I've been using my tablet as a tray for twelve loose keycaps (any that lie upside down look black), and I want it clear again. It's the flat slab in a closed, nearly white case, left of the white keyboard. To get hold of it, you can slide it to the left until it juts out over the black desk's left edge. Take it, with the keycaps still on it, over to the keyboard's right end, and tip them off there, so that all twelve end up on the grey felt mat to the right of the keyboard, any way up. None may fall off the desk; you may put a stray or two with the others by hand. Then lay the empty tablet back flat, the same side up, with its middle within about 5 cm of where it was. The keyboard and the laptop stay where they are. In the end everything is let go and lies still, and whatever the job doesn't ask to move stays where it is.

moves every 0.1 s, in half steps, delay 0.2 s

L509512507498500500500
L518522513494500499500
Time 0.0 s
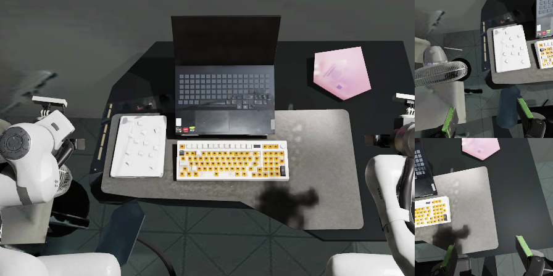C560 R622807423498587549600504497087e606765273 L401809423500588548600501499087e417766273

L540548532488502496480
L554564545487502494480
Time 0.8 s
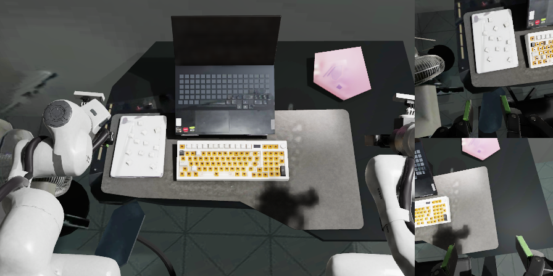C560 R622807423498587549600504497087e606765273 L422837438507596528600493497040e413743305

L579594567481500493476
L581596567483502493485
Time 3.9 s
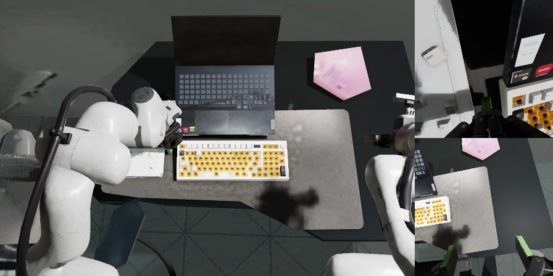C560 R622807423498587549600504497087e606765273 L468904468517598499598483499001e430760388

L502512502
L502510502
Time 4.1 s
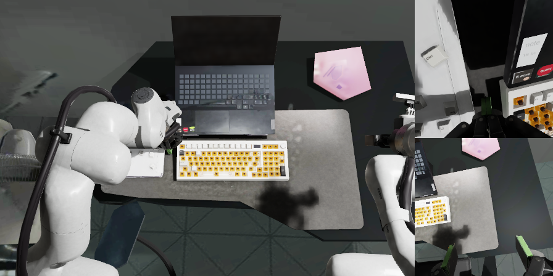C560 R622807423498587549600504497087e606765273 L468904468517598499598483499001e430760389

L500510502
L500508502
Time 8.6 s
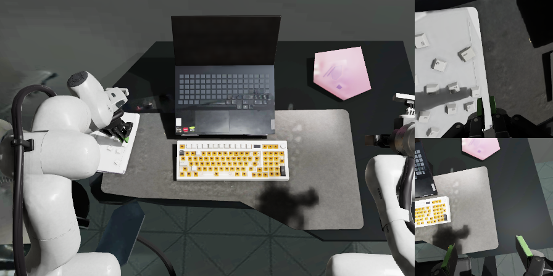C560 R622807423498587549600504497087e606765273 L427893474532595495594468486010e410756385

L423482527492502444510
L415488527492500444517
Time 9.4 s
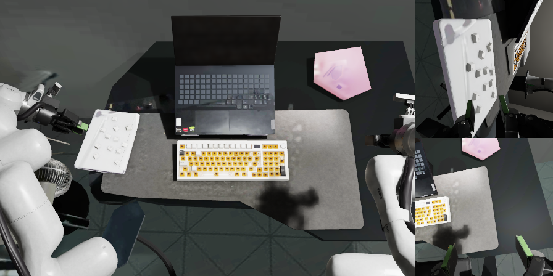C560 R622807423498587549600504497087e606765273 L392891482586548486548412493041e373792399

L492514511501500496500
L497498504
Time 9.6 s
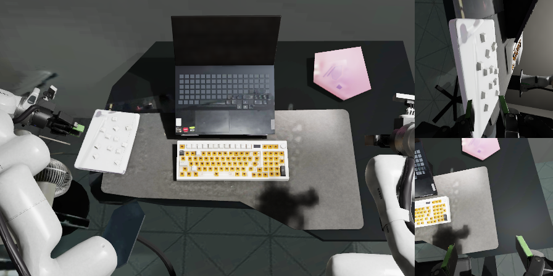C560 R622807423498587549600504497087e606765273 L389896483589543486543410494041e370802401

L502494502
L504492503
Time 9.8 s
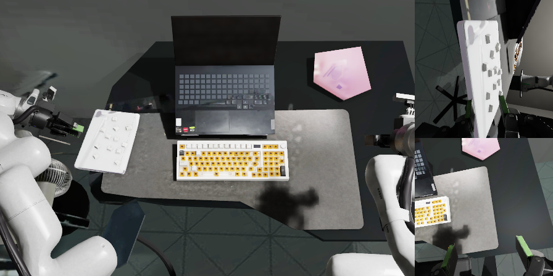C560 R622807423498587549600504497087e606765273 L389897483589543486542410494041e370805401

L503490505
L504490503
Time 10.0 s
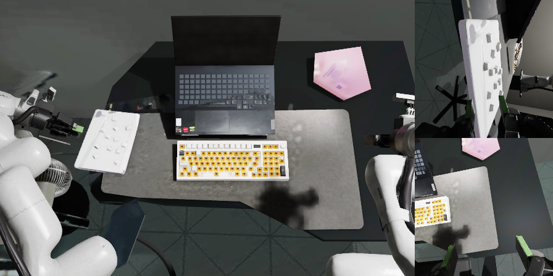C560 R622807423498587549600504497087e606765273 L388898483589542486542409494041e370806401

L502492502
L502496500
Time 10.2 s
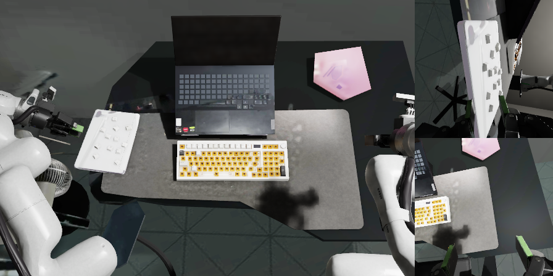C560 R622807423498587549600504497087e606765273 L389897484589542486542409494041e370806401

hold
hold
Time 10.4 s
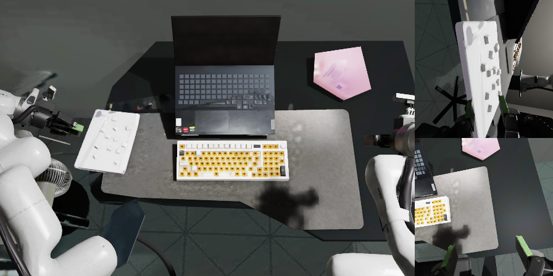C560 R622807423498587549600504497087e606765273 L389897484589542486542409494041e370806401

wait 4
L500508500
L500516500
L500532500
L502544502
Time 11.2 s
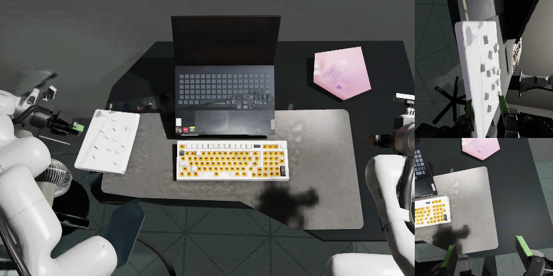C560 R622807423498587549600504497087e606765273 L389897484590542486542409494041e370806401

L508544501
L514536500
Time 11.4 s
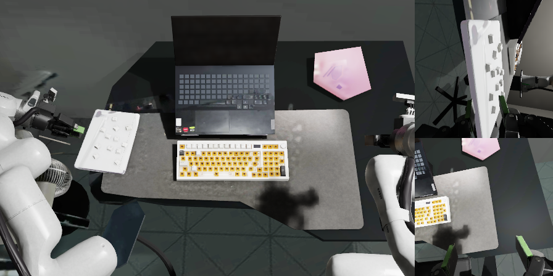C560 R622807423498587549600504497087e606765273 L389901483590542486541409494041e370808402

L523518497
L529510494
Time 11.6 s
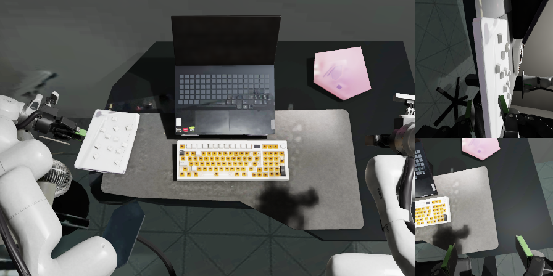C560 R622807423498587549600504497087e606765273 L390905483590542486541409494041e370811402

L535504493
L535502495
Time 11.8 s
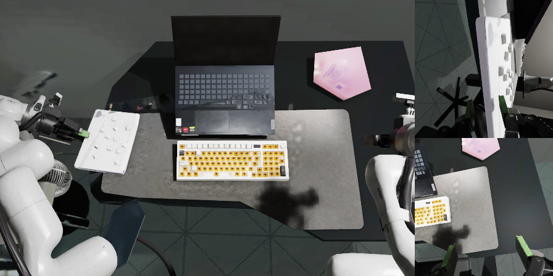C560 R622807423498587549600504497087e606765273 L393907483590542486541409494041e371811403

L527500496
L521500497
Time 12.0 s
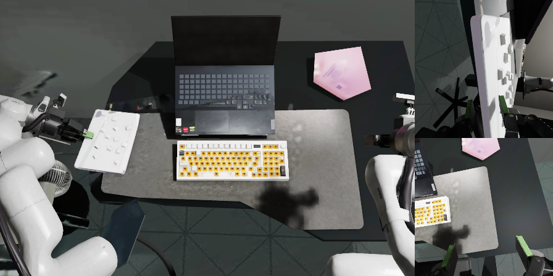C560 R622807423498587549600504497087e606765273 L397907483590542486541409494041e372808403

L509490497500500498500
L504484499
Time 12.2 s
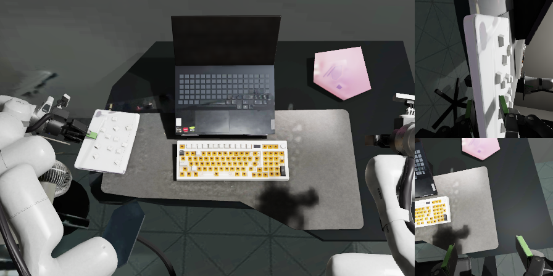C560 R622807423498587549600504497087e606765273 L399907482590542486541409494041e372806403

L500474500499500494500
L500470498498500490500
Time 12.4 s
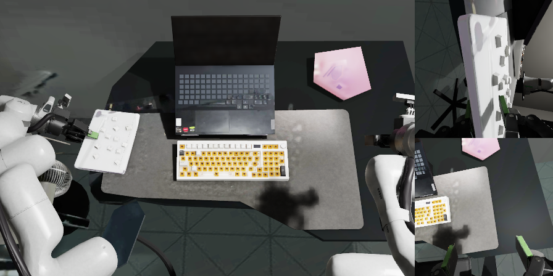C560 R622807423498587549600504497087e606765273 L400906482590541486541409494041e372805403

L500466500497500483500
L500468502497500483500
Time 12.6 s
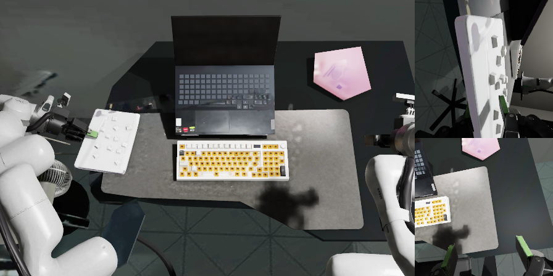C560 R622807423498587549600504497087e606765273 L400903482591539486539408494041e372805402

L500476502497500483489
L500480502498500486489
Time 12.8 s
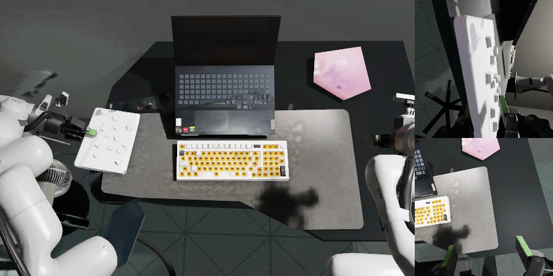C560 R622807423498587549600504497087e606765273 L400900482593534485534406495041e371806402

L497488504498500488462
L497496504498500490471
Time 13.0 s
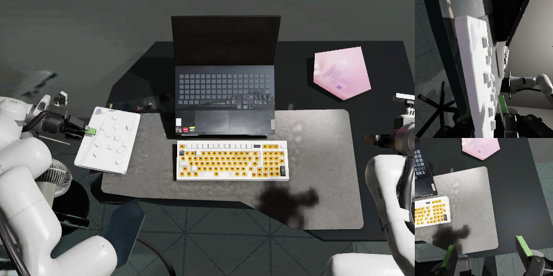C560 R622807423498587549600504497087e606765273 L400898482595529485529404496034e370809402

L497498504499500492472
L500496502499500494483
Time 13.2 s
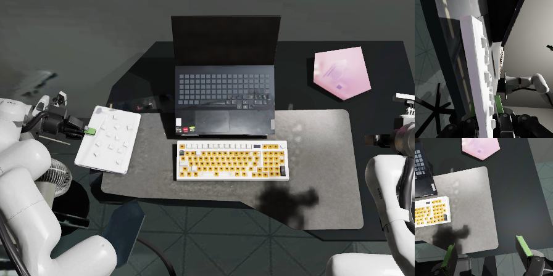C560 R622807423498587549600504497087e606765273 L400898482596525485525403497023e369811402

L502482500499502494488
L502470500499502492488
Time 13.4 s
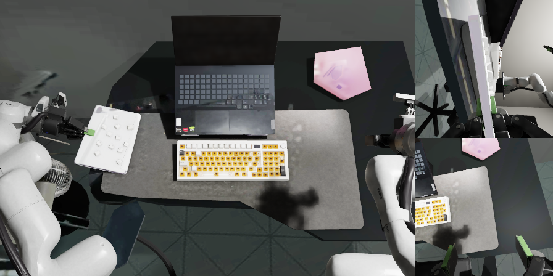C560 R622807423498587549600504497087e606765273 L400898482596523485523403497013e369814402

L504450501498500488488
L506440501497500483490
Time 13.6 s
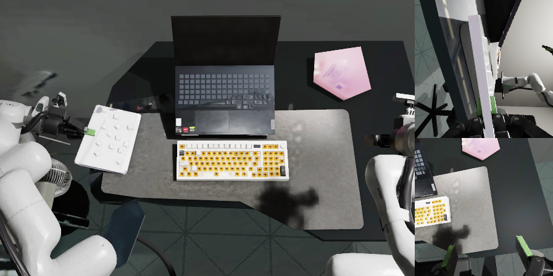C560 R622807423498587549600504497087e606765273 L400897482596521485521402497013e368814402

L512428498497500479490
L514426498497500479490
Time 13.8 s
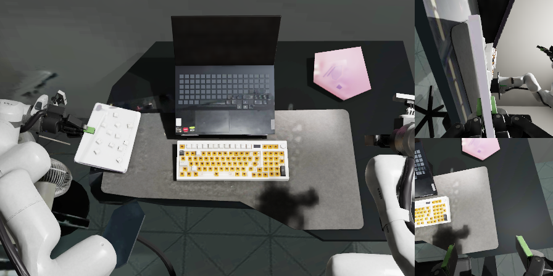C560 R622807423498587549600504497087e606765273 L401893482597517485517402497013e368814401

L517428497495500479490
L515426494495500477490
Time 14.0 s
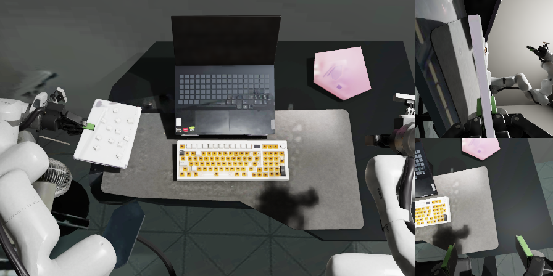C560 R622807423498587549600504497087e606765273 L402886482598511485511401498013e367813400

L510446498497500483490
L506462499498500490490
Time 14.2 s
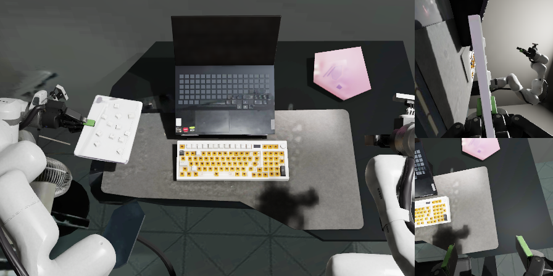C560 R622807423498587549600504497087e606765273 L404879482599504485504400500013e366811400

L502478498
L502484500
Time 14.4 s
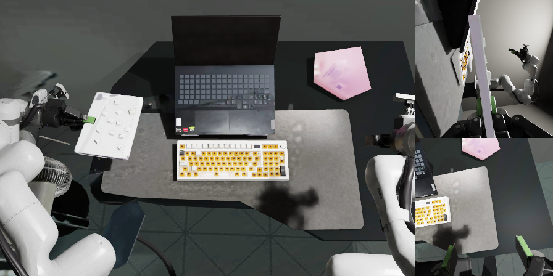C560 R622807423498587549600504497087e606765273 L405875481599499485499400501013e366810399

L500490500
L500490500
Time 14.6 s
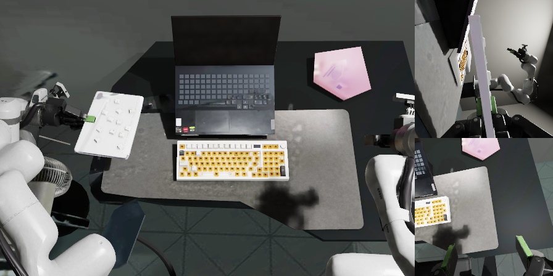C560 R622807423498587549600504497087e606765273 L405874481599498485498400501013e366809399

L500490500
L500490500
L498492500
L498496500
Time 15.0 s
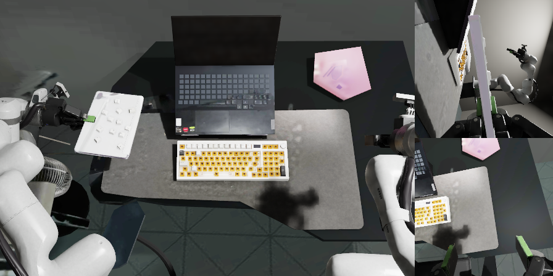C560 R622807423498587549600504497087e606765273 L405874481599498485498400501013e366809399

hold
hold
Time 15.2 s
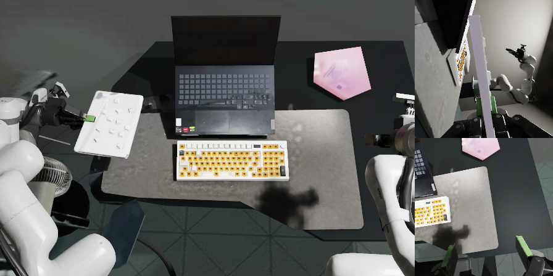C560 R622807423498587549600504497087e606765273 L405873481599497485497400501013e366809399

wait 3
L508498499
L514494498
L538488490
L555486482502496500490
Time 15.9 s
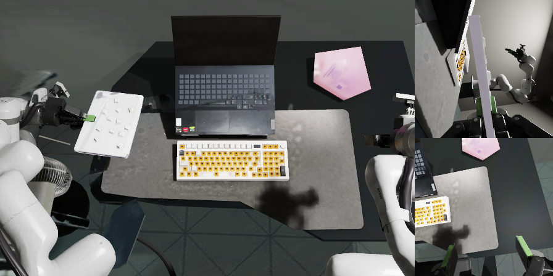C560 R622807423498587549600504497087e606765273 L406873481599497484497400501013e366809399

L581488462502492500490
L593492448500488502490
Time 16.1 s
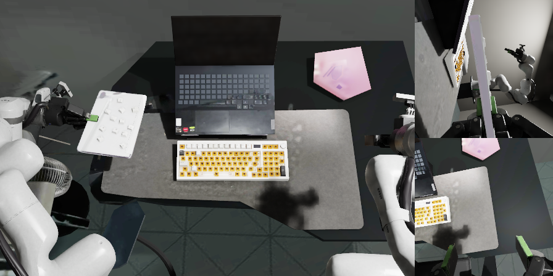C560 R622807423498587549600504497087e606765273 L410871480599496484496400501013e367805399

L604496431500486502490
L608498428500484502490
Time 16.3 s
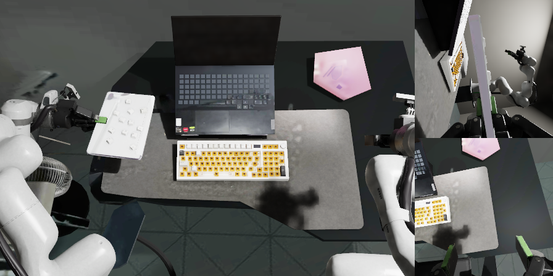C560 R622807423498587549600504497087e606765273 L418870477599496487496400501013e368796397

L612502430500486500490
L613502437502488500490
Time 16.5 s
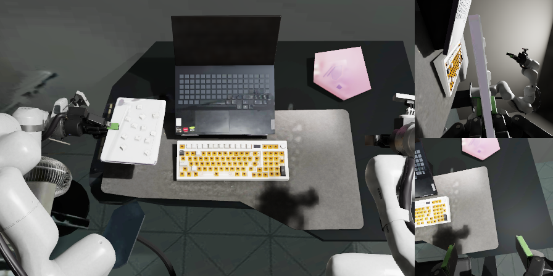C560 R622807423498587549600504497087e606765273 L430869470600496492496400501013e371785394

L617502447502492502490
L623504452502494502490
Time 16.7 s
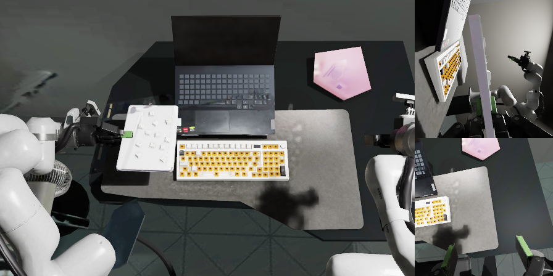C560 R622807423498587549600504497087e606765273 L442869463600496497496400501013e374778392

L628506459
L627508465
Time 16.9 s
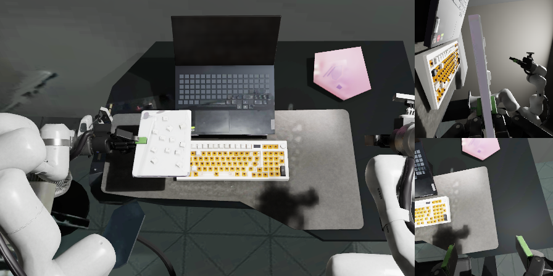C560 R622807423498587549600504497087e606765273 L454869457600496499496400501013e378773391

L623508475
L624506481
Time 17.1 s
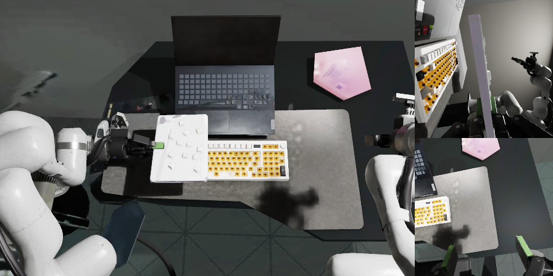C560 R622807423498587549600504497087e606765273 L468870453600496500496400501013e383771392

L625508489501500504490
L626510495
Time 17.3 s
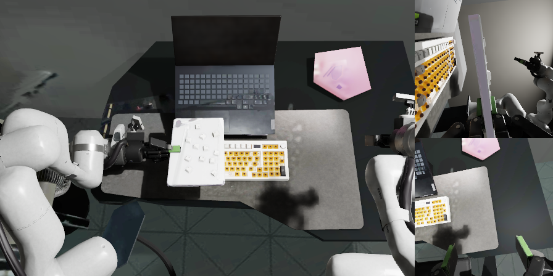C560 R622807423498587549600504497087e606765273 L482870451600496500496400501013e387771394

L625510501501498504490
L627510503
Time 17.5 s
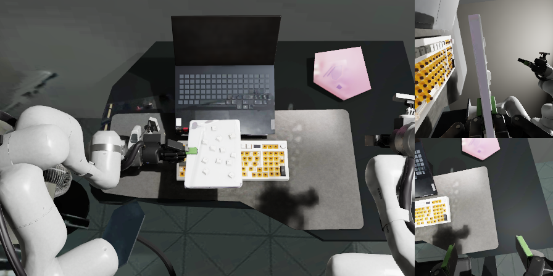C560 R622807423498587549600504497087e606765273 L496871450600497500497400501013e392772397

L625514501503500505490
L625512501
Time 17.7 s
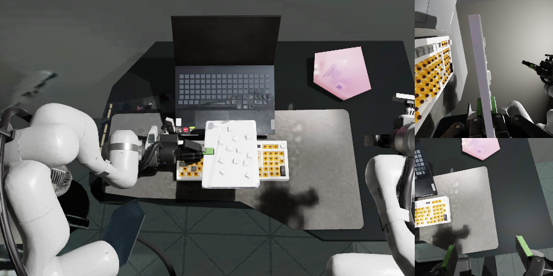C560 R622807423498587549600504497087e606765273 L509872450600498500498400501013e398774400

L615518504501500506490
L605522502501500508490
